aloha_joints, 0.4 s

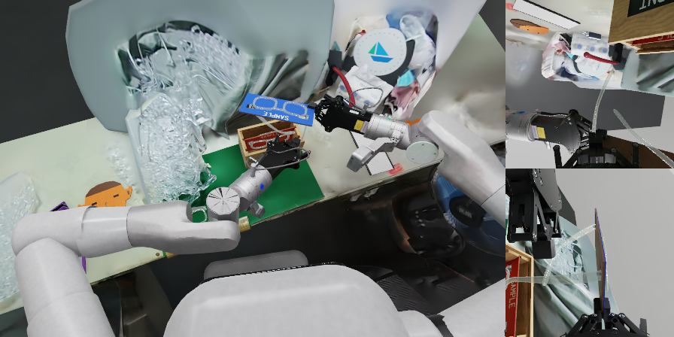R joints 44 74 -63 -98 1 -35 -1, 479 -179 275, 54 84 -9, 35 -12 93, 2. L joints -70 33 91 -122 92 -5 -44, 404 -127 248, 62 -72 -31, 71 69 -18, 0. Camera 119 20 844, 37 -5 -93, -15 -99 0
[-1.218, 0.569, 1.591, -2.123, 1.597, -0.086, -0.766, 0.00, 0.760, 1.289, -1.094, -1.704, 0.015, -0.618, -0.012, 0.03]

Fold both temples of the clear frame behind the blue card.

[-1.205, 0.489, 1.601, -2.086, 1.607, -0.078, -0.806, 0.00, 0.760, 1.289, -1.094, -1.704, 0.015, -0.618, -0.012, 0.00]
